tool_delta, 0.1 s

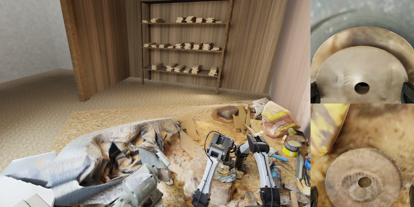R 683 1121 1086, 11 98 14, 83 -1 -55, 97. L 494 954 965, 6 100 8, 93 -2 -36, 86. Camera 998, 0 41 91, 100 0 0

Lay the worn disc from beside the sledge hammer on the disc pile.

R500500500500500500501 L499498511501501500494
